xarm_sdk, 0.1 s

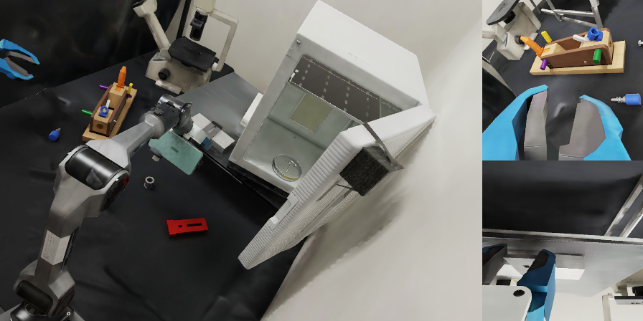R 573 -226 177, 65 2 -76, -3 100 0, 43. L 365 252 200, 78 -40 -47, -61 -63 -48, 29. Camera -174 -509 867, 74 13 -66, 47 -80 37
right.set_servo_cartesian([573.5, -226.2, 176.7, 180.0, 40.9, -178.0])
right.set_gripper_position(245)
left.set_servo_cartesian([364.9, 251.7, 200.2, -134.9, -47.8, -80.8])
left.set_gripper_position(168)

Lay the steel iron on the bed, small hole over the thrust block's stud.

right.set_servo_cartesian([572.1, -226.9, 193.0, 179.6, 40.5, -178.1])
right.set_gripper_position(154)
left.set_servo_cartesian([364.9, 251.6, 200.1, -134.9, -47.9, -80.8])
left.set_gripper_position(170)
